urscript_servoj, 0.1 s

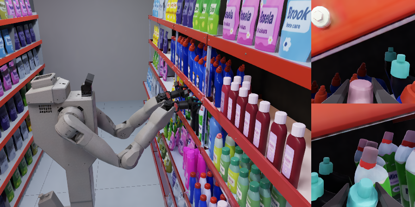R joints -47 0 20 88 -27 -27 -41, 829 -94 200, 97 -19 14, -15 -95 -26, 34. L joints 43 7 -13 -93 -14 29 0, 818 157 220, 95 -3 31, 10 -91 -40, 28. Torso joints -310. Base. Camera 304 -1716 811, 13 93 -34, 99 -14 0
servoj([-0.8257, 0.0056, 0.3407, 1.5387, -0.4713, -0.4632, -0.7219]) # right
rq_move(158) # right
servoj([0.7504, 0.1249, -0.2189, -1.6288, -0.2467, 0.5045, 0.0031]) # left
rq_move(175) # left
set_torso([-0.310])
set_base([0.000, 0.000, 0.0000])

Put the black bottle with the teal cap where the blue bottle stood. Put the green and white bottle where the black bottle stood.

servoj([-0.8257, 0.0020, 0.3407, 1.5388, -0.4689, -0.4621, -0.7256]) # right
rq_move(255) # right
servoj([0.7489, 0.1283, -0.2177, -1.6392, -0.2471, 0.4991, 0.0042]) # left
rq_move(255) # left
set_base([0.000, 0.000, 0.0006])
